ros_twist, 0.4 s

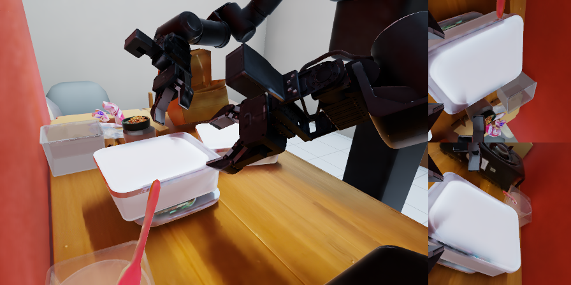R 481 -84 151, 32 79 -53, 52 -61 -60, 74. L 463 92 148, 45 -72 -54, -40 -70 59, 74. Camera 659 462 341, -42 -81 -41, -89 46 2

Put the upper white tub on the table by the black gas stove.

right_twist: {linear: {x: 0.033, y: 0.006, z: -0.069}, angular: {x: -0.01, y: 0.01, z: -0.01}}
right_gripper: {position: 0.074}
left_twist: {linear: {x: 0.034, y: -0.007, z: -0.069}, angular: {x: 0.00, y: 0.00, z: 0.00}}
left_gripper: {position: 0.073}
